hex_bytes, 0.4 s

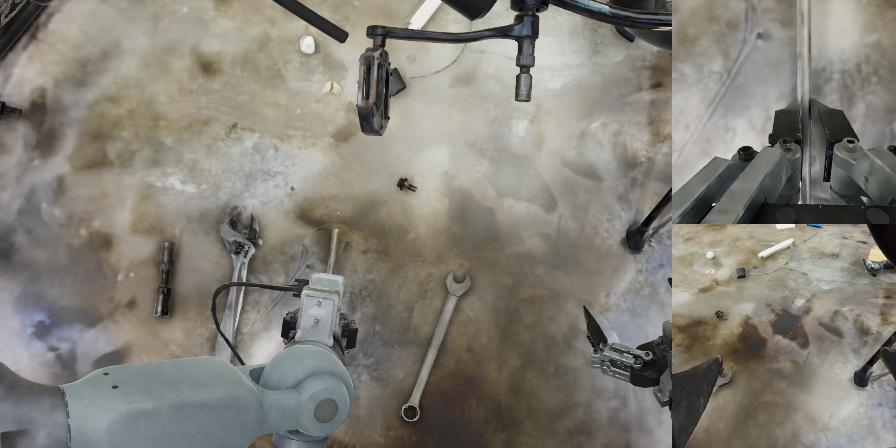R 324 1090 161, -24 57 78, 95 0 30, 101. L -15 1297 172, 5 91 42, 99 0 -13, 9. Camera 1332, 0 98 21, 100 0 0

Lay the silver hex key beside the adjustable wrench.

8008008008008008000007C280488584A80075FFFF
